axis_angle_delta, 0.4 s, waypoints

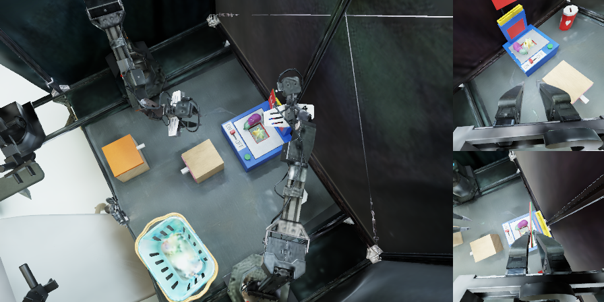R 325 -20 290, 18 61 -77, 93 -35 -6, 4. L 103 118 190, 68 -35 -64, -57 -81 -16, 24. Camera -33 -301 1193, 15 26 -95, 86 -50 0

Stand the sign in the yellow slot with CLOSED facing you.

right position: 5.3 -0.4 -2.3; rotation: 0.31 -0.21 0.93 18.0; gripper: 0.0
left position: 4.0 -0.9 -2.4; rotation: 0.38 0.39 -0.84 17.9; gripper: 0.2
